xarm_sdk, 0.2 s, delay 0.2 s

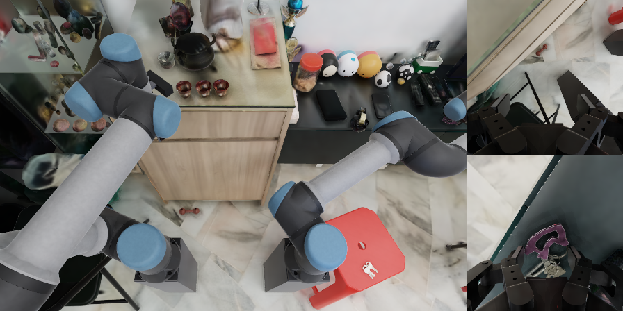R 619 -1016 158, 20 -28 -94, 82 58 1, 56. L 324 253 442, -3 1 -100, -67 -74 1, 85. Camera -152 18 1104, 51 -2 -86, 0 -100 2
right.set_servo_cartesian([619.1, -1016.2, 157.7, 179.7, 20.0, 125.2])
right.set_gripper_position(562)
left.set_servo_cartesian([324.3, 253.2, 441.8, 179.3, 1.3, -42.0])
left.set_gripper_position(849)

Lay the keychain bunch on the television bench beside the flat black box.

right.set_servo_cartesian([619.1, -1016.2, 154.6, 179.6, 19.9, 125.2])
right.set_gripper_position(162)
